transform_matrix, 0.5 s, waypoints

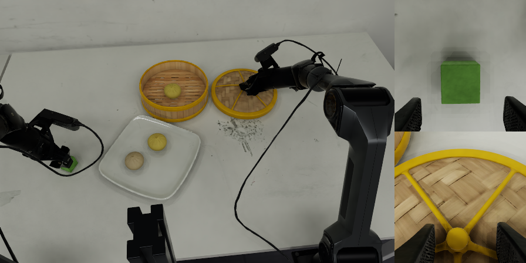R 550 -227 53, 58 47 -66, 62 -79 -2, 41. L 314 322 65, 20 -12 -97, -46 -89 2, 59. Camera -114 4 721, 59 -6 -81, -10 -99 0
right matrix: 0.528 0.618 0.583 0.550 0.400 -0.786 0.471 -0.227 0.749 -0.015 -0.663 0.053; gripper: 0.041
left matrix: 0.865 -0.462 0.195 0.314 -0.446 -0.887 -0.122 0.322 0.229 0.018 -0.973 0.065; gripper: 0.059

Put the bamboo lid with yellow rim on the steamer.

right matrix: 0.524 0.625 0.578 0.550 0.407 -0.780 0.475 -0.225 0.748 -0.014 -0.664 0.053; gripper: 0.040
left matrix: 0.866 -0.458 0.203 0.310 -0.440 -0.889 -0.130 0.325 0.239 0.023 -0.971 0.098; gripper: 0.060
